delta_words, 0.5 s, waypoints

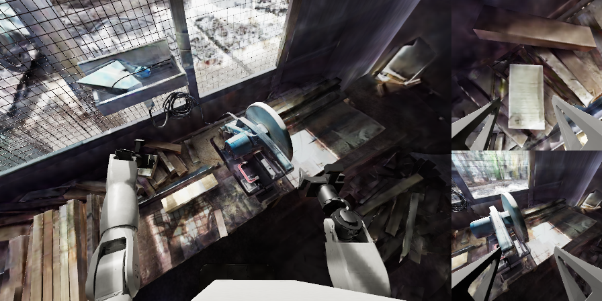R 305 589 292, 0 35 94, 100 1 0, 89. L -432 832 468, 0 90 44, 100 4 -8, 87. Base. Camera 949, -1 84 54, 100 1 0

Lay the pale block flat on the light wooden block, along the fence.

L right 1 down 31 away 2 tipaway 0 open 1 B500500500
